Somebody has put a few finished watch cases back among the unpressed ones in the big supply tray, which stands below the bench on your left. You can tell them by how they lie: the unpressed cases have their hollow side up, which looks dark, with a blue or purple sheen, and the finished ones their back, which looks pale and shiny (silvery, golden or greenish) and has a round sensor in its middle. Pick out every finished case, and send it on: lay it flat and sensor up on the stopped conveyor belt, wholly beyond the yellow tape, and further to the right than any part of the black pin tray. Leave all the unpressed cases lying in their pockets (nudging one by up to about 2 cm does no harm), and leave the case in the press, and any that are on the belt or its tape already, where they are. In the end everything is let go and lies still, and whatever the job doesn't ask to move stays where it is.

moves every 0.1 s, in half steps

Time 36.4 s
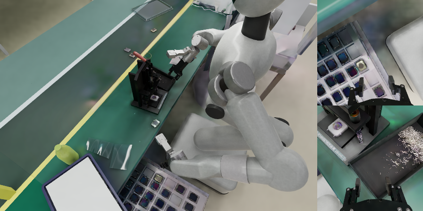C556 R516709441444579475459500591049e625663489 L507748323479593529582501557050e583642288

R515500429500478500500 L500550479500484500500
R504502426500478500500 L500552479500484500500
R497500426500480500500e452506504 L499552482502484499500
R486502427500482500500e442510503 L501552481502484499500
R478502432500482500500 L498550480500484500500
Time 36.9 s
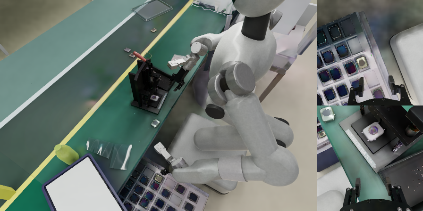C556 R516711422450579465444500583049e616665489 L507761318476593526574500567050e584649292

R475500431501482502500 L499550482500484500500
R472500431501482502500 L499550482500486500500
R473502428498484501500 L498552480499486498500
R471502432498486501500 L498552480499486498500
R470504430500486500500 L497552483499488498500
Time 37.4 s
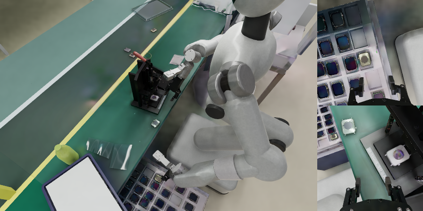C556 R510712405455579459433501574049e601669483 L507774314474594523566500575050e581657297

R468502431501486502500e427502477 L497552483498488497500
R470500430501486502500e429498476 L495552482496490497500
R467502434501488502505 L489552488496490497500
R466502432500490500505 L484552493498488497500
R467502434500492500500 L482550496498488497500
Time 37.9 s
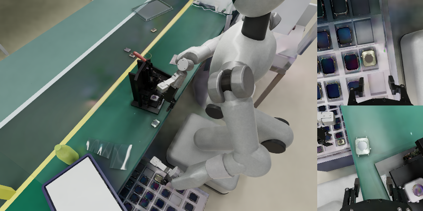C556 R503714389459579455426500567053e586670476 L505787311475595518558499581050e575665303

R481498458 L489530497497494499500
R484500463500496500500 L487524501497496499500
R480504465e460488486 L486528499498494497500
R480500461499496503500e458486487 L483528503499494498500
R480498472 L487522501497496499500
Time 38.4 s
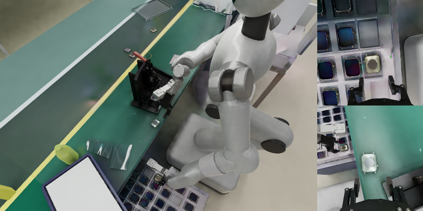C556 R498714379460579453424500565054e577669470 L502794311476596516554500584050e568670307

R485500478500496500500 L491518500497496499500
R489500481 L491514500
R491500484 L495512498499496498500
R496500489e480486502 L496508497
R495500491e478482506 L496506497
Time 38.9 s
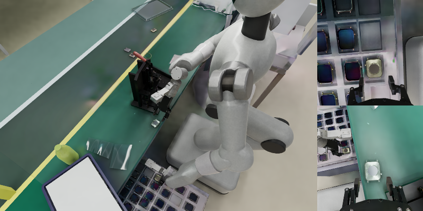C556 R496715375461578452424501565054e573668468 L500797312477596515552500585050e565672309

R491500496 L496508497
R492500491 L493508499
R495500487 L495508498500498500500
R497500490e480486502 L495506498
R498498497e483484507 L498504497
